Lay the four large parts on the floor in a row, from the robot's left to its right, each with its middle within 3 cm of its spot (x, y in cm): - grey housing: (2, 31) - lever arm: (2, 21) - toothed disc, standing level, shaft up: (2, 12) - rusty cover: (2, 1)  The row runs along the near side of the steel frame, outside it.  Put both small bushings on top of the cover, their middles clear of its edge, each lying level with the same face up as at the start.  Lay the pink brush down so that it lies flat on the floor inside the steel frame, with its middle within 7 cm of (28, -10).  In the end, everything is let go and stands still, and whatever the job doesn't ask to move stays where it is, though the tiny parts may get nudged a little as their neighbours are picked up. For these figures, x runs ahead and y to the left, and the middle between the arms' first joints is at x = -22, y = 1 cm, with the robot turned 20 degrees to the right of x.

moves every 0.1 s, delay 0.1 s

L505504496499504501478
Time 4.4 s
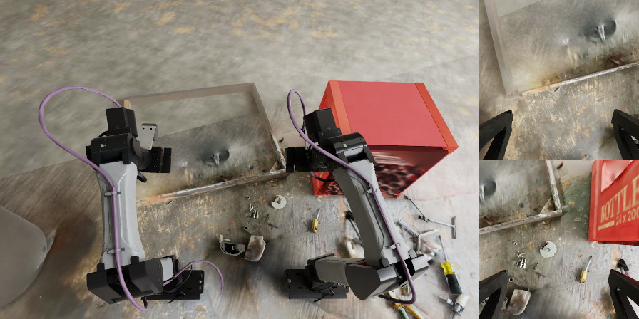C556 R550658351499588547600500501090 L437658350500588547600501499090

L511507493498507502478
L522515485496516504488
L532520478496523506500
L543527469494531509500
L549531465494537510500
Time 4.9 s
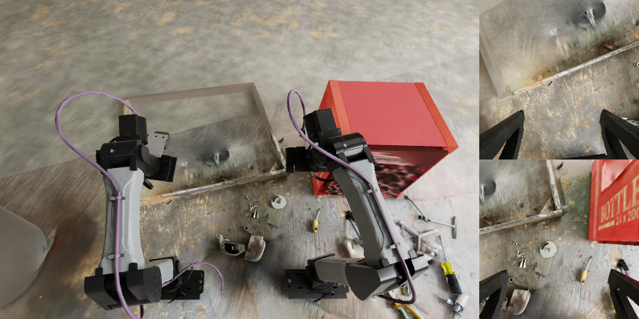C556 R550658351499588547600500501090 L447665344506591541597504478068

L553534463493541511500
L552537462492542512500
L552538462492542513500
L552538462492541513500
L551538463493540512500
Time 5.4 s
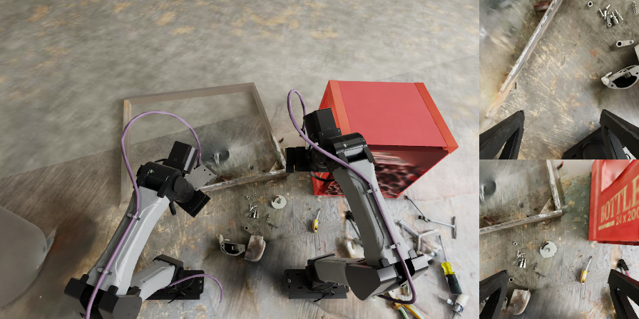C556 R550658351499588547600500501090 L472681327513597523566509425068

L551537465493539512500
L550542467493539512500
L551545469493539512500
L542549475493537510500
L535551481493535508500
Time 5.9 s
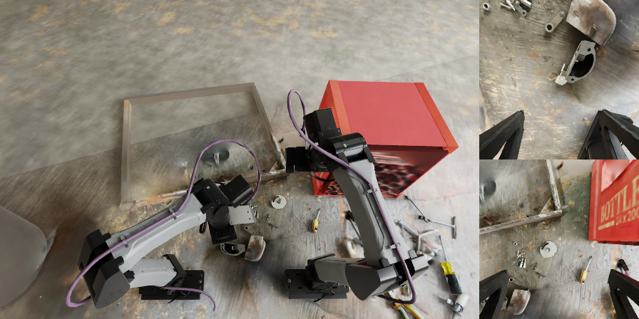C556 R550658351499588547600500501090 L491696313506600506519505402068

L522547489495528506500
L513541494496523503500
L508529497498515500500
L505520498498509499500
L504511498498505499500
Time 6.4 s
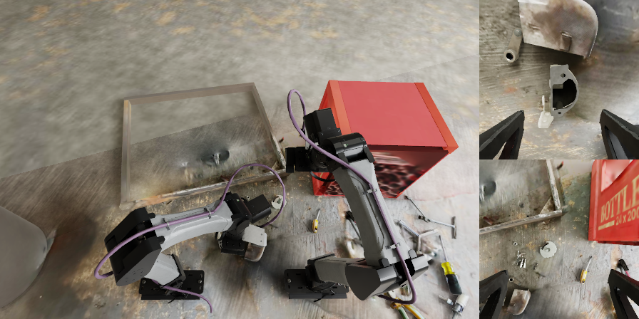C556 R550658351499588547600500501090 L498713310499600501489501401068

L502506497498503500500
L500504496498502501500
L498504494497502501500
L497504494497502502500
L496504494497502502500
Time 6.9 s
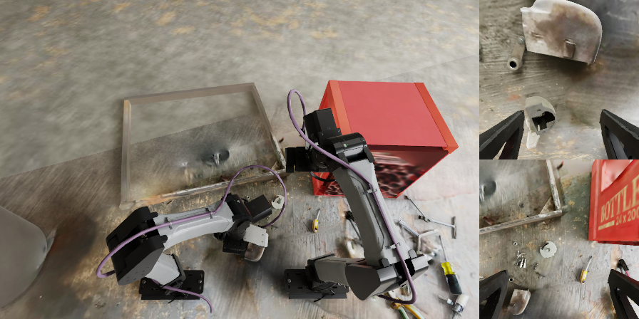C556 R550658351499588547600500501090 L499714310500600502487502401068

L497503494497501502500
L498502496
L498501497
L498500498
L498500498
